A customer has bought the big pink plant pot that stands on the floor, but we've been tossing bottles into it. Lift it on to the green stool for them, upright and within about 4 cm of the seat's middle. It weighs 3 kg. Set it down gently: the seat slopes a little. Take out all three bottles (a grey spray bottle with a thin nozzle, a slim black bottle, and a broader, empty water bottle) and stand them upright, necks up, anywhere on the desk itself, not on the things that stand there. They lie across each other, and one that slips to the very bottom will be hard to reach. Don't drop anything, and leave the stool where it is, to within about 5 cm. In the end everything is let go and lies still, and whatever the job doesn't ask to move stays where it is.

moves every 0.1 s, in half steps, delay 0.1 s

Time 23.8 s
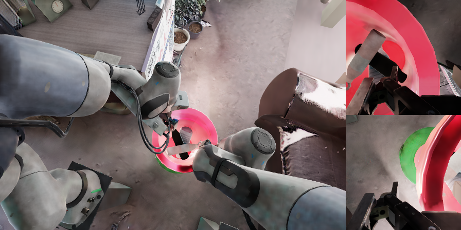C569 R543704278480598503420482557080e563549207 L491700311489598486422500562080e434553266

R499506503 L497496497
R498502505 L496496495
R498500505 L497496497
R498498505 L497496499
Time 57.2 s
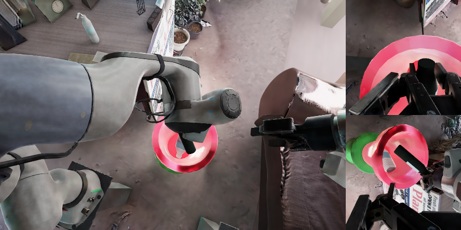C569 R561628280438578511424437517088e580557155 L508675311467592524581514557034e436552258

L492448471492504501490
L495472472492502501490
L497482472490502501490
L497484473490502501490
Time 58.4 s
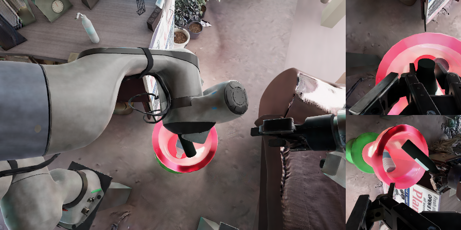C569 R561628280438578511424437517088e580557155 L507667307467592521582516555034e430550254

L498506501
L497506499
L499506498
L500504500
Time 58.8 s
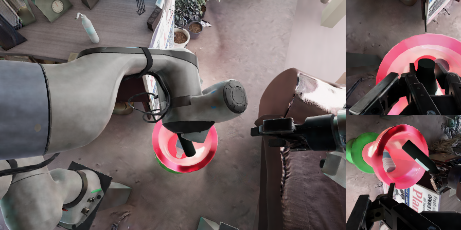C569 R561628280438578511424437517088e580557155 L507668307467592521582517555034e430550254

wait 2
L503502501
L503502501
L497482510
L491464516
L467442545513492506490
L446424571523486511490
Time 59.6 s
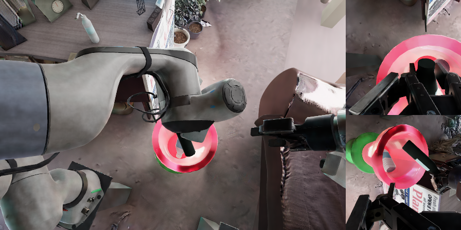C569 R561628280438578511424437517088e580557155 L506666309467592521581517556034e429549254

L422416605536480519490
L409414629546476522490
L401422642547474526490
L399430644548472528490
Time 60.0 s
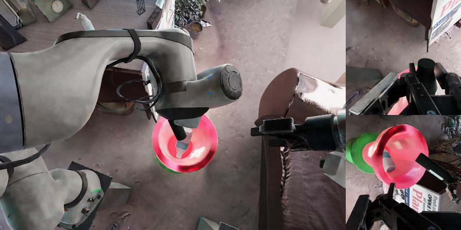C569 R561628280438578511424437517088e580557155 L493655324456584531574514566034e426549253

L401436648546472531490
L403440649546472531490
L408446652543472534490
L411452653543472534490
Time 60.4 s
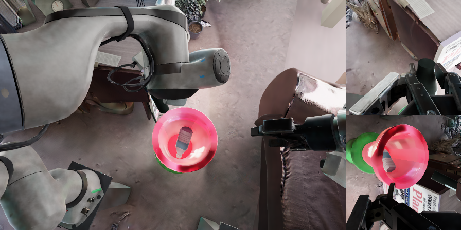C569 R561628280438578511424437517088e580557155 L476646343440570539562509578034e427549256

L412456657542472536490
L413458659540474537490
L413460661538474538490
L413462661536476538490
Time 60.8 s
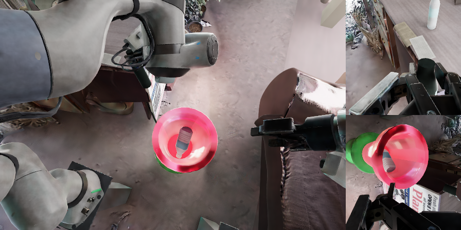C569 R561628280438578511424437517088e580557155 L461641364425552540550505586034e432552265

L414464663536476538490
L414468663534478539490
L416478662531480536490
L416488662528484533490
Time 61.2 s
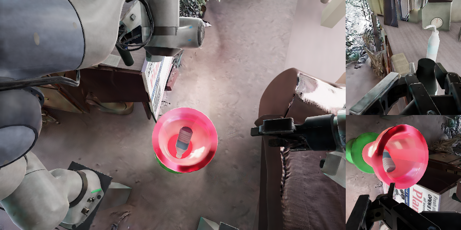C569 R561628280438578511424437517088e580557155 L445638385414535536539501592034e439558277

L428508647521490524490
L440524633517496518490
L465544601515500512490
L484554575512504511490e523554562
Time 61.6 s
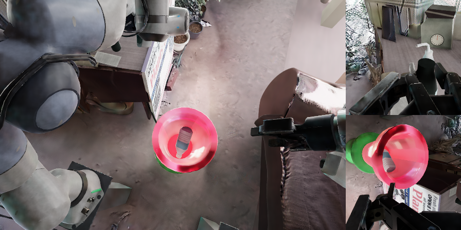C569 R561628280438578511424437517088e580557155 L433643402410528532533500594034e443566288

L500550551512504511490e523546547
L510544537512506511490
L516530528511506509490
L515520526511506509490
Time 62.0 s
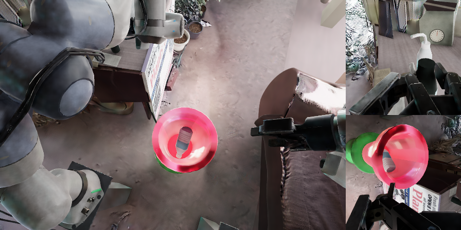C569 R561628280438578511424437517088e580557155 L431653405409527532533500594034e445570294

L514506527511506507490
L511504526510506505490
L510504524510506505490
L510504524510506505490
L510502524510506505490
L510502524510506505490
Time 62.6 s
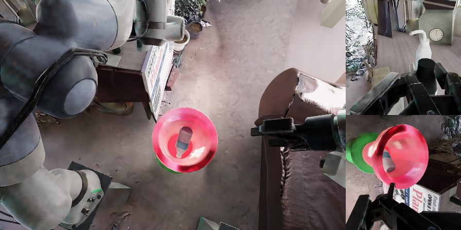C569 R561628280438578511424437517088e580557155 L432653406409525533533499594034e445572295

L510504522508504506490
L508504516506502504490
L505504509
L503504503
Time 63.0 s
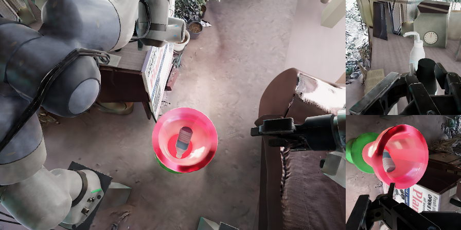C569 R561628280438578511424437517088e580557155 L433653409409522535535496593034e446573296

L501504497
L501504496
L501504496
L501504496
L501502496
L501502496
L501502496
L501502496
L501502496
R487506506499502496500 L501502496500500500540
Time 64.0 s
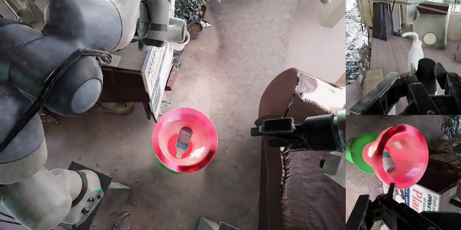C569 R561628280438578511424437517088e580557156 L433653409409522535535496594034e447574296

R475512513499502492500 L501502496500500500540
R448536526497506480500 L499502496498500501540
R424558539498508469500 L499500496498500501540
R399588545497510461500 L518484490498500501534
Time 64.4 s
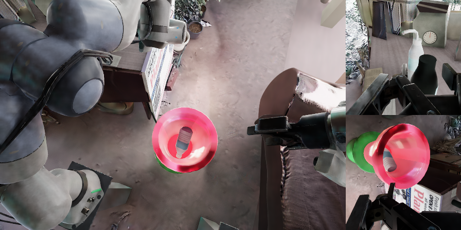C569 R557631282443581511420442517088e579555158 L433655408409522535535496593067e447574296

R387608547496512457500 L538468483499500498521
R385618546495512455500 L562456472499500498509
R389620547495512453500 L577446465
R393620545495512453500 L585434458
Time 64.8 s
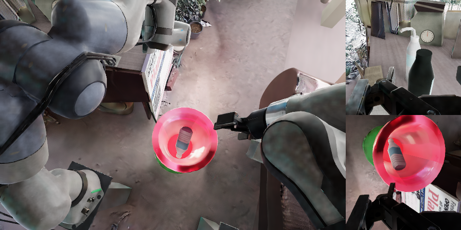C569 R539646289463592511411461522088e573552167 L441653406410521537537495593088e449574295

R394618547495514455500 L587426458
R396610548495512460500 L583406459496494499500
R399602551495512461500 L579388460493494498500
R421586548497510472500 L562390466493494498500
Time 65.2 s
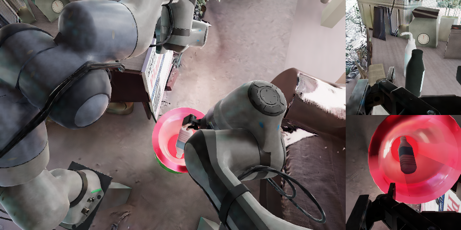C569 R523663292486599508405484527088e565548184 L455643401409520538537494593088e452573291

R441572544499510479500 L549400470492496496500
R470544536501508489500 L525434481492496496500
R490520527502506495500 L506462487492496496500
R503500520504504499500 L495480491491496499500
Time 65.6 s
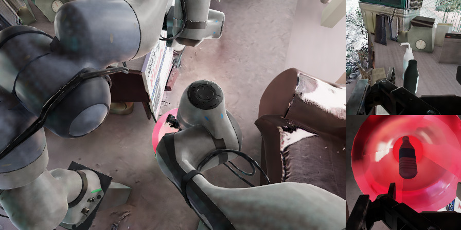C569 R515673296494600505405493530088e561548198 L462632398410521538537493592088e454572289

R505492515506504498500 L490488491491494499500
R505490509508504497500 L490488491491494499500
R504492505506502498500 L491488492491496499500
R503494503506502498500 L494488496494496500500
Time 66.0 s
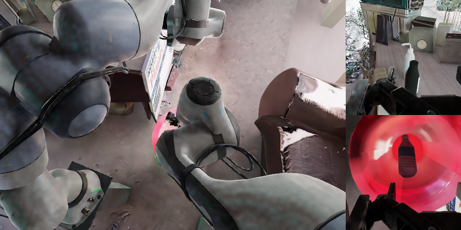C569 R515673298495600506405493530088e560548200 L462632397409521536536495593088e454572288

R504494501 L495490498
R504494501 L496494499
R505496496
R505496496
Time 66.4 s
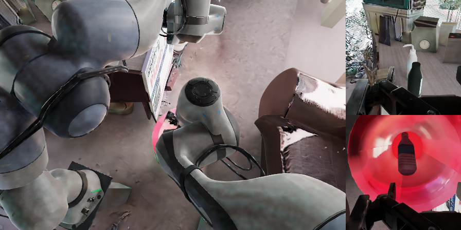C569 R515673299495600507405493531088e560548200 L461630397409522535535497594088e453572289

R504496494
R504498494
R504498494
R502500495
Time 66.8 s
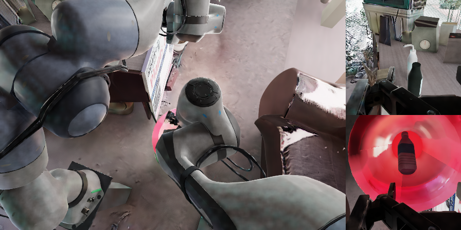C569 R515672298495600508405493531088e560548199 L461630397409522535535497594088e453572289

hold
hold
hold
hold
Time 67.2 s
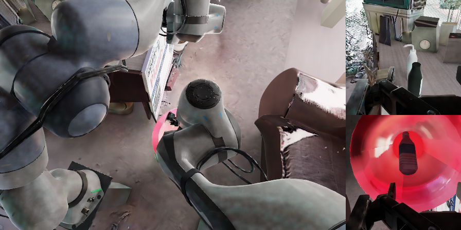C569 R516672298496600508405493531088e560548199 L461630397409522535535497594088e453572289

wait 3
R505526509501500497500
R512552517504502494500
R519592525508502491500
R521624531507500489500
R513644532504500492500
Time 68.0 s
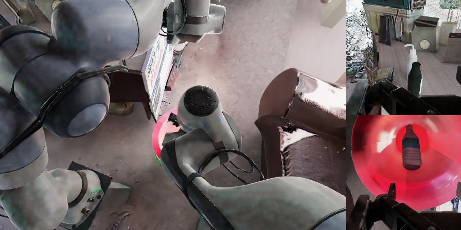C569 R519679300502599515405497531088e560549204 L461630397409522535535497594088e453572289

R505652532501500496500
R495650529
R493646528
R489640529494502502500
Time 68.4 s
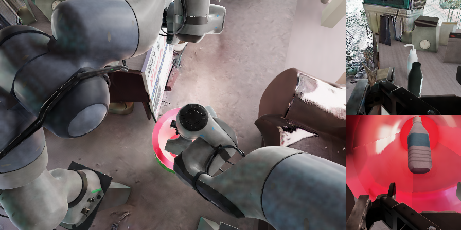C569 R521698302504598517405499531088e559554220 L461631397409522535535497594088e453572289

R484636529
R484624527
R485614524
R489600523
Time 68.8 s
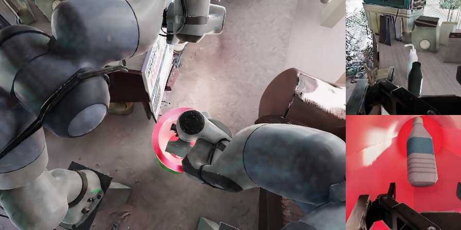C569 R520714304503599515405498532088e557561234 L461631397409522535535497594088e453572289

R491590522
R494566521
R498548518
R499532515
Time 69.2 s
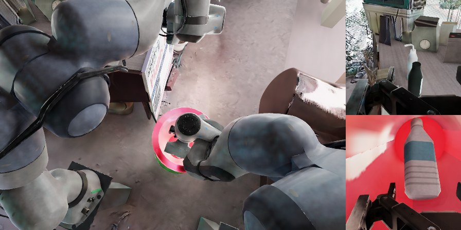C569 R519723305503599515405498532088e554567241 L461631397409522535535497594088e453572289

R503522514
R502518512
R503518509
R503520508
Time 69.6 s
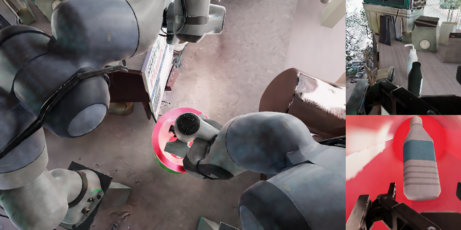C569 R519723306503599515405498532088e553568243 L461631397409522535535496594088e453572289

R499518504
R499512503
R499506503
hold
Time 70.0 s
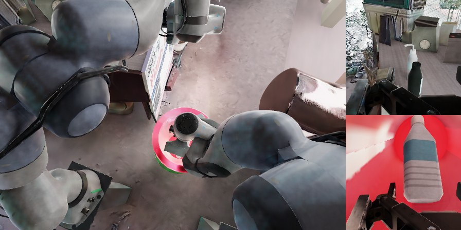C569 R519726306504599514405499532088e552570244 L461631397409522535535496594088e453572289

R500494500
R502494499
R501494497
R501494497
R501494497
R501494497
R501494497
R501494497
R503504497
R503512497
R505524496
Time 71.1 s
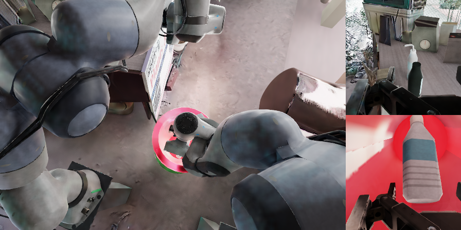C569 R519726307504599515405499531088e552570245 L461631397409522535535496594088e453572289

R503534497
R501544497
R499550498
R499552503
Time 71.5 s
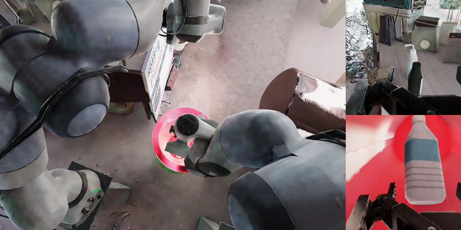C569 R520729306504599515405499532088e550572246 L461631397409522535535496594088e453572289

R499550509
R498548513
R496546514
R496538512
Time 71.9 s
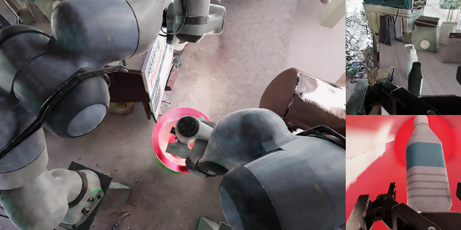C569 R520733306504599515405499532088e549574248 L461631397409522535535496594088e453572289

R495530510
R496524508500500500460
R498524505498500501460
R499522503498500501460
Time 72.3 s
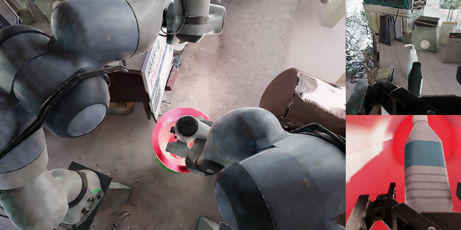C569 R520734308504599515405499532072e548576249 L461631397409522535535496594088e453572289

R500520500498500501460
R499518498498500501460
R499518496498500501460
R501518496497500499460
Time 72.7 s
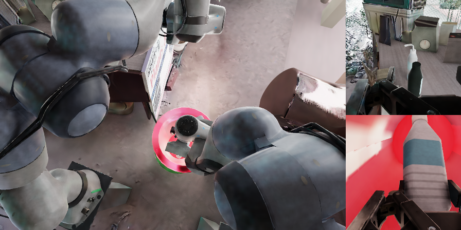C569 R520735308504599515405499532063e548576249 L461631397409522535535496594088e453572289

R501518496
R501518496
R501518496
R501518496
R501518496
R501518496
R501518496
R501518496
R501496496
R502476493
R503444490
R504412488
R509364484 L499494498502498487500
R519324476 L499486496503494472500
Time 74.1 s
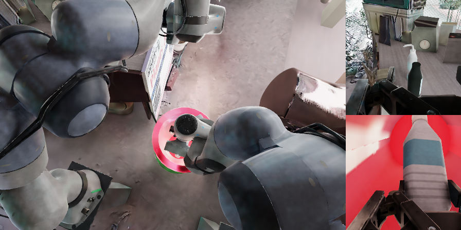C569 R518730309503599515405498532063e551572246 L461630398409522535535496594088e452571288

R526296472 L491466492506488449500
R534286465 L485450488507480428500
R538290457 L487430479509476410500
R539300448498498494490 L491416474512474401500
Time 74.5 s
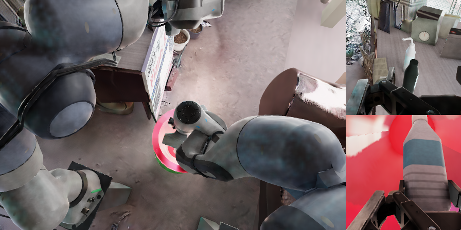C569 R518704310502599515406496533063e558559230 L460625398416544532527483595088e445565284

R537308447498498494490 L505414458517474397500
R535312448498496494490 L517418444522474397500
R530326452495498498490 L537430416524474399500
R527336455494498500490 L550442394528474402500
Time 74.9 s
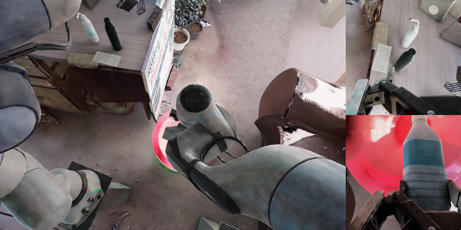C569 R520677307503599515406498534063e560550209 L460609393444577531501464593088e431554272

R511384477478508516490 L570460364528476408500
R495426504464516531490 L583474342528478414500
R479464543450524551490 L593498327521482432500
R465486577441528562490 L597518321515486446500
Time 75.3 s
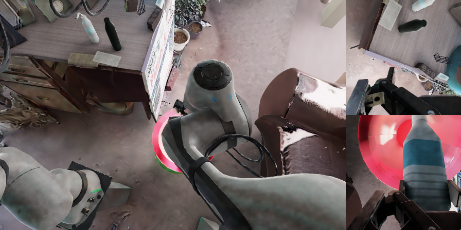C569 R521662306493600505410492544063e562549202 L471602376476588541474454585088e417548252

R455500609441530573490 L600542324507490466500
R447506628441532580490 L604556333501494478500
R442504638446532584490 L605576350495498487500
R441494641450532589490 L605588362494498489500
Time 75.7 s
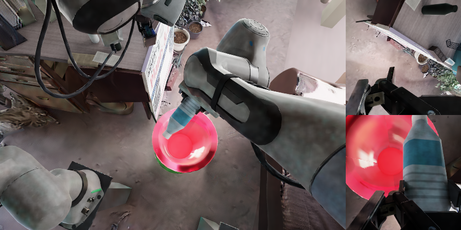C569 R518663321458589483428478566063e565555223 L485609350485588546466452581088e409548237

R441480636460528588490 L595602383492498490500
R443468630468526585490 L587612396492498490500
R449458610480520572490 L568602422493498492500
R453452590487514561490 L555588443491498492500
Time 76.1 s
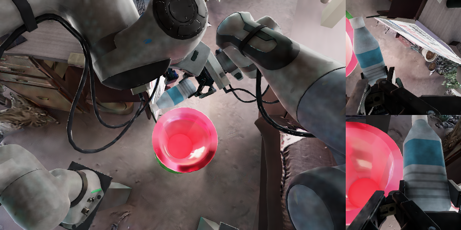C569 R513666340426564480452471583063e570568245 L496625334486588546466452581088e409549235

R458448557496506544490 L540554469491498492500
R464446531502500531490 L530526490494498494500
R469444515505496521490 L525504498494498494500
R472442505505496520490 L523496500494496494500
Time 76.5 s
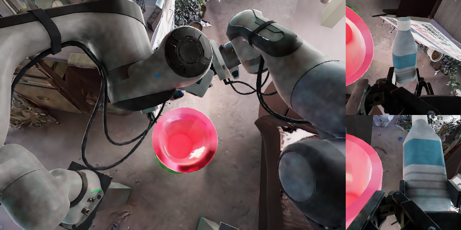C569 R511666347418554481460469586063e573576252 L499632330487588545466453582088e410549235

R475444502504496518490 L523494499494496494500
R479448501504496518490 L523494499494498496500
R487458500505496513490 L523494499494498496500
R493474498505498509490 L519498500494498496500
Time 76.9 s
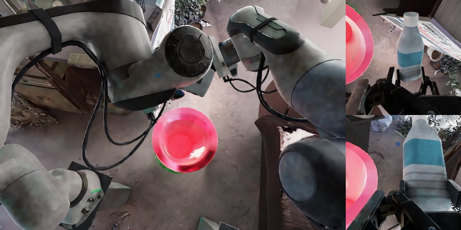C569 R508661347415550480460466585063e573576252 L500632330488588545465454581088e410548236

R499488496 L513500500495498498500
R499496496 L504502501
R500500494
R500502494 L497500497
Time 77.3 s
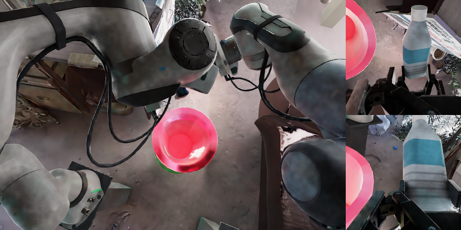C569 R508659348414548481461464585063e574576252 L502632330489590543463456582088e411548237

R500502494 L494498496
R500502494 L494498496
R500502494 L495498498
R501500496 L496496499
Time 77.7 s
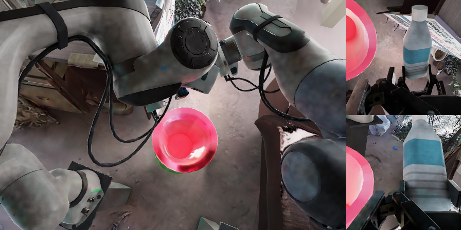C569 R508659347414548481461464585063e574576252 L502632330488590542463456582088e411548238

L496496499
L496496499
L497496499
L497496499
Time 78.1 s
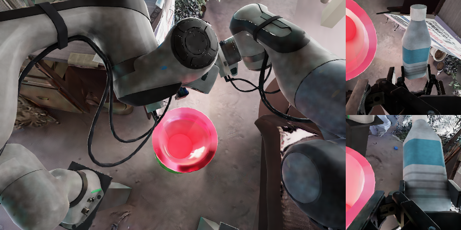C569 R508659346414548480461464585063e574575252 L502632330488590542463456582088e411548238

R501502504 L497496499
R501504504 L497498499
R501504504 L497498499
R501504504
